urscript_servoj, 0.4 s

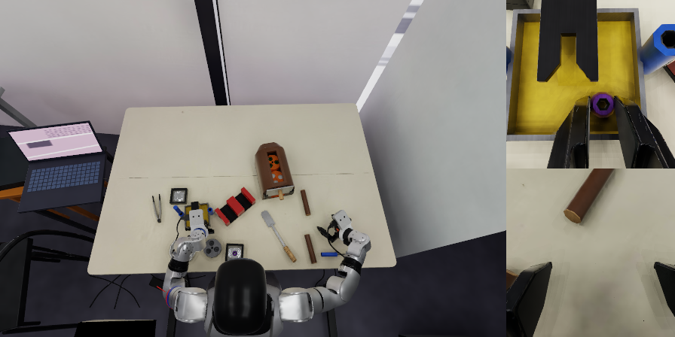R joints -18 -56 -10 37 16 13 71, 288 -318 34, 59 51 -63, 59 -80 -9, 80. L joints -18 32 -1 -21 -85 65 64, 291 183 21, 63 9 -77, 14 -99 0, 18. Camera 29 -30 1069, 43 1 -90, 0 -100 0
servoj([-0.3148, -0.9784, -0.1756, 0.6542, 0.2851, 0.2207, 1.2411]) # right
rq_move(0) # right
servoj([-0.3177, 0.5565, -0.0093, -0.3749, -1.4903, 1.1335, 1.1130]) # left
rq_move(197) # left

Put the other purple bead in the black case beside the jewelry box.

servoj([-0.1647, 0.4360, -0.0871, -0.7357, -1.3288, 1.0471, 1.1820]) # left
rq_move(243) # left
